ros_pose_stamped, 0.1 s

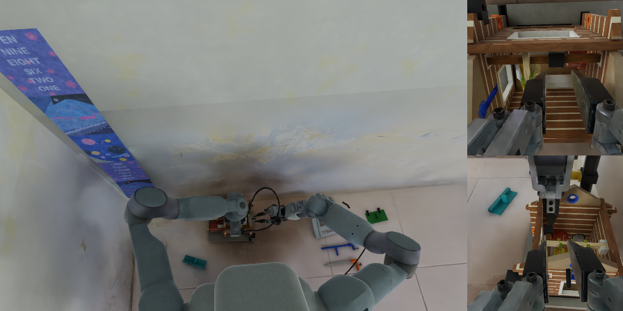R 359 -78 206, 0 85 -52, 100 3 5, 20. L 357 16 155, 2 0 -100, 6 100 0, 22. Camera 64 36 1572, 41 -3 -91, -8 -100 -1
right_pose: {position: {x: 0.3593, y: -0.0776, z: 0.2063}, orientation: {x: -0.599, y: -0.635, z: -0.357, w: 0.333}}
right_gripper: {position: 0.0196}
left_pose: {position: {x: 0.3573, y: 0.0164, z: 0.1548}, orientation: {x: 0.029, y: 1.000, z: 0.002, w: 0.008}}
left_gripper: {position: 0.0221}

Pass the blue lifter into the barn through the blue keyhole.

right_gripper: {position: 0.0203}
left_pose: {position: {x: 0.3552, y: 0.0155, z: 0.1618}, orientation: {x: 0.031, y: 0.999, z: 0.001, w: 0.006}}
left_gripper: {position: 0.0208}
